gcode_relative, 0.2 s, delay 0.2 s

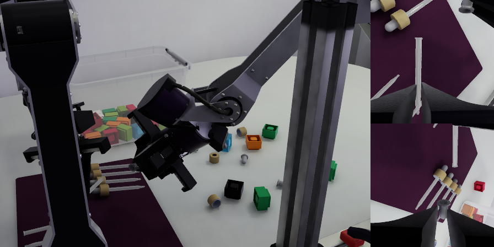R 298 106 80, 69 32 -65, 54 38 75, 10. L 273 220 70, -25 -19 -95, -71 -63 31, 5. Camera -355 355 518, 79 -42 -46, -47 -88 0

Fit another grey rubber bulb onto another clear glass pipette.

T1 G91 G1 X-2.0 Y3.1 Z0.1 A0.0 B0.0 C0.0 S0.0
T2 G91 G1 X-6.0 Y-6.0 Z2.6 A-1.6 B1.6 C-1.1 S0.0
